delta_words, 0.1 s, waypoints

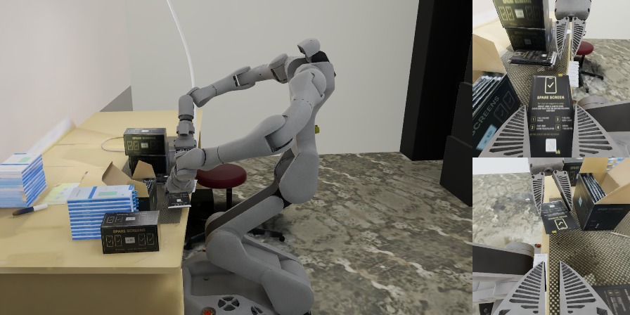R -228 753 1869, 1 76 -65, -100 0 -1, 24. L -237 764 1690, -20 64 75, 97 3 23, 84. Base. Camera 823, 0 34 94, 100 0 0

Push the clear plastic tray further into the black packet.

R right 4 up 6 away 46 tipaway 1 ccw 2 tipright 1 open 1 L left 4 up 7 away 37 tipaway 4 ccw 7 tipleft 1 close 6
